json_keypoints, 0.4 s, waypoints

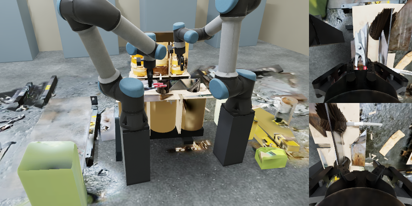R 429 -103 134, 8 -14 -99, 99 -13 10, 85. L 268 160 104, -1 0 -100, 99 -15 -1, 37. Camera -962 444 653, 85 -22 -48, -25 -97 0
{"right": {"points": [419.0, -86.4, 252.9, 377.0, -95.7, 129.2, 480.4, -109.5, 139.6]}, "left": {"points": [268.6, 160.2, 224.3, 296.1, 155.4, 104.1, 239.6, 164.1, 104.4]}}

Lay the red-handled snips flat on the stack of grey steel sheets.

{"right": {"points": [419.0, -86.4, 252.8, 376.9, -95.7, 129.2, 480.4, -109.6, 139.5]}, "left": {"points": [268.0, 161.2, 200.5, 277.0, 159.1, 80.5, 256.8, 162.2, 80.6]}}
